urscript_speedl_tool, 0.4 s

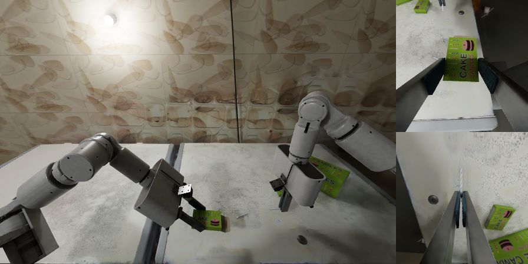R 268 449 379, 0 100 0, -8 0 100, 3. L 3 422 323, 70 71 -4, -5 -1 -100, 51. Base. Camera 504, 0 44 90, 100 1 0

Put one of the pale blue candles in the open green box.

speedl(in_tool([0.087, -0.013, -0.032, -0.04, 0.12, 0.14]), a=5) # right
rq_move(255) # right
speedl(in_tool([0.000, 0.000, 0.000, 0.00, 0.00, 0.00]), a=5) # left
rq_move(123) # left
set_base([0.000, 0.000, 0.000])
